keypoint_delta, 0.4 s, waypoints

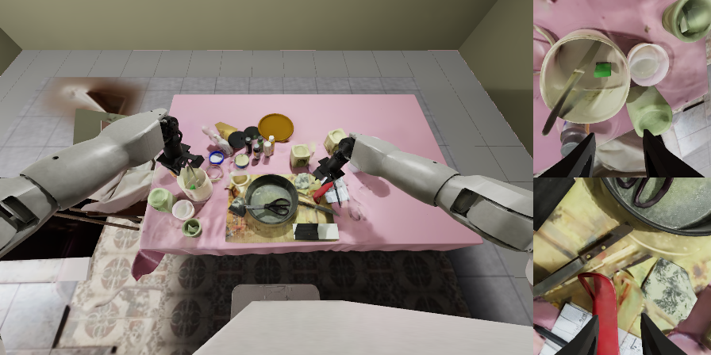R 234 813 410, -33 91 -23, -61 -3 79, 33. L -318 695 397, -9 98 -17, -34 -19 -92, 37. Base. Head 0 62. Camera 930, 1 89 46, 100 -1 0

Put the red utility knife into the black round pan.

R555528521527504497513507497 L500500500498499496501501504 B500500500
